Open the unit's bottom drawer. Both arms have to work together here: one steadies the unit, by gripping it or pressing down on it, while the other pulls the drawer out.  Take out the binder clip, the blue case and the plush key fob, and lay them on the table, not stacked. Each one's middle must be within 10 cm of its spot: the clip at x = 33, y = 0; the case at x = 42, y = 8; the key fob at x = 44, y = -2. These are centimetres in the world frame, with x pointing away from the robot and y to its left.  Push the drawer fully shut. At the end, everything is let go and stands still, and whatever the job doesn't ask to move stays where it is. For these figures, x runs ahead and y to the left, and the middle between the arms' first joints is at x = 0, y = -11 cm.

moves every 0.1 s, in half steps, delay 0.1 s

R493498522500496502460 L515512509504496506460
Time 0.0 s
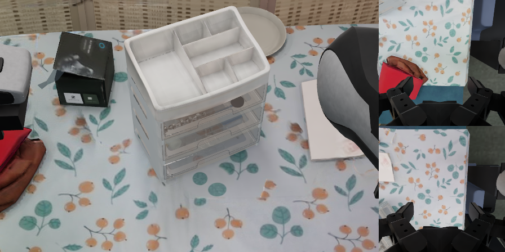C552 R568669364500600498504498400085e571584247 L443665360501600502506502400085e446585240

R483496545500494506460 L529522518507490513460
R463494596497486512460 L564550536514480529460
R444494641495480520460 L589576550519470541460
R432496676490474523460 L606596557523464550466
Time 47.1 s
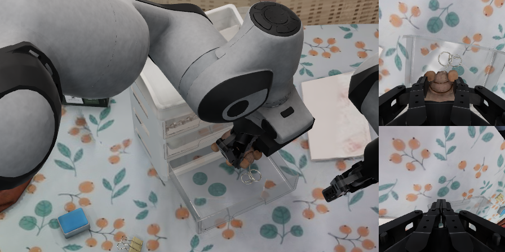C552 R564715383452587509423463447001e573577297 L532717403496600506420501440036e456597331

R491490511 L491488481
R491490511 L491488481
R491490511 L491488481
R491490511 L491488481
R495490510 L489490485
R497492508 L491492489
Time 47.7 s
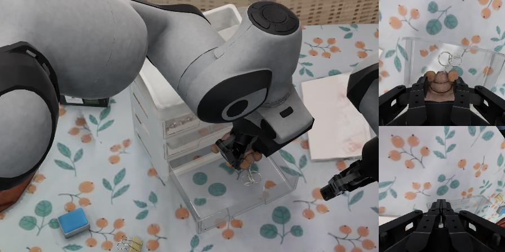C552 R563715383451587510424463446001e572577297 L531717402497600504420500440036e456596330

R502494504 L494494494
R502496502 L498498496
R502496500
R502496500
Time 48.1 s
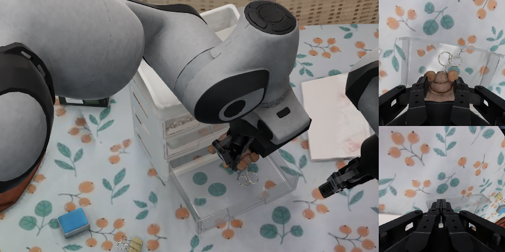C552 R563714384451587510424464446001e572577297 L530716401497600504420500440036e455595329

R502496500
R502496500
R502496500
hold
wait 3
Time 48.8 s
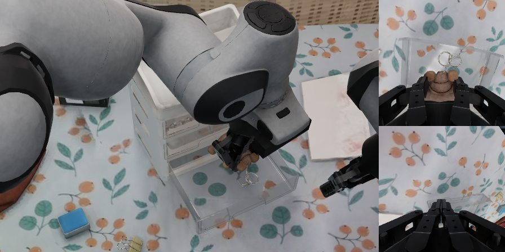C552 R563714384451587511424464446001e572577297 L530716400497600504420500440036e455595329

hold
hold
hold
R486508495 L483500489500504500490
R474514494 L463500477500506500490
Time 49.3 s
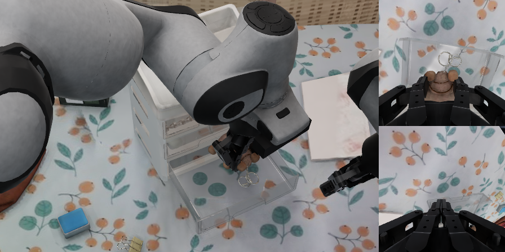C552 R563714384451587511424464446001e572577297 L530716400498600505420501440036e454594328

R447532488 L423498451500514502490
R425548483 L388496430500520502490
R411566480 L361494414502526502490
R405576478496500494499 L346490407504528504490
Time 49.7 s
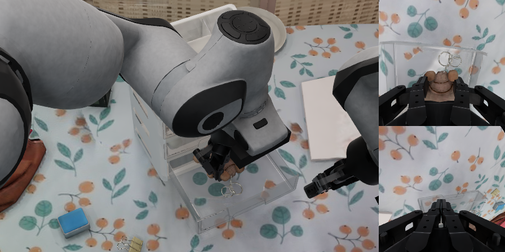C552 R553716383448585512425462446001e570578299 L519717393500600503415501448036e451589320

R415574486496500494499 L341494419506536504490
R424570493496500494499 L342496435508542507490
R445552514498500494499 L350502462508550507490
R459538537500500494499 L361506483508556507490
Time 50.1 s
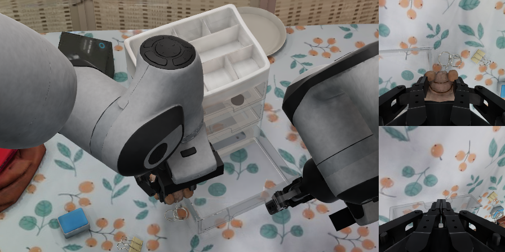C552 R540724381449585511425462446001e566579305 L498717383501600502407502462036e448582307

R468526562506502496499 L391518513506546506490
R469522578510502499499 L417530537506536504490
R464522588514502501499 L450544555504522500490
R462524594518502501499 L475560566500514498490
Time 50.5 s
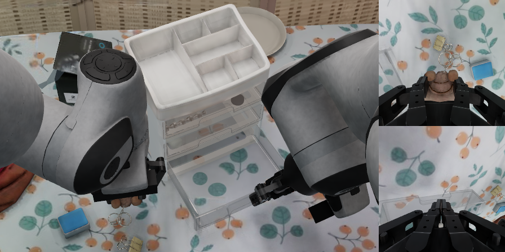C552 R534725389448584514425463445001e563581311 L477721384497600506401498484036e447580303

R457526599520502501499 L500572558498508494490
R457526603522502501499 L521582552496502494490
R459526597520502501499 L531580538496500494490
R462524592516502501499 L532574530
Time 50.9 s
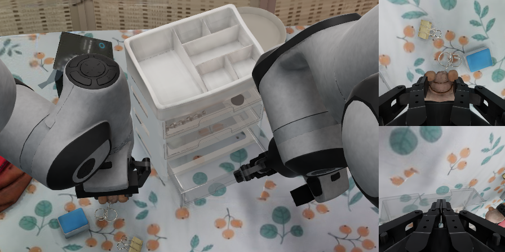C552 R527725401445580524426467441001e561584318 L474729389498600506401499488036e441585313

R469524578510502499499 L528558526
R475524568506502498499 L520544523
R478522559 L514530523
R480522555 L512520523
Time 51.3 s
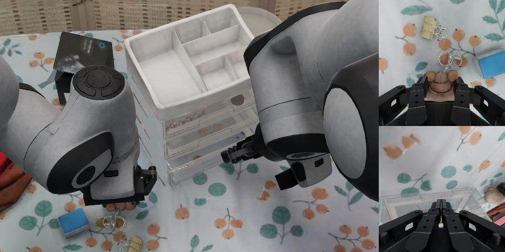C552 R523726410444578528427469440001e559587324 L476735390500600505401500488036e439588320

R485522545502504496499 L510514523502498500531
R487520539 L511512521502500500531
R492520528 L511512519502500502531
R493518522 L511512517500500502524
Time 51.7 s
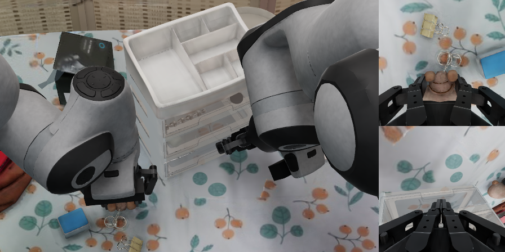C552 R521726415444578529427470439001e558589327 L477736390500600505401500488052e438589321

R493518518 L511500517500498502515
R495518516 L509488515500498502506
R502512504 L505460512
R508504495 L501434508
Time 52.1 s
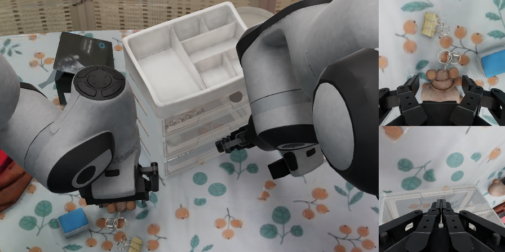C552 R521726415444578529426470439001e558589327 L477735391500600505401501488067e439588320

R526482472 L488408501
R544458449 L474394494
R568418438 L457390483500502506500
R589380436 L445390476499502508500
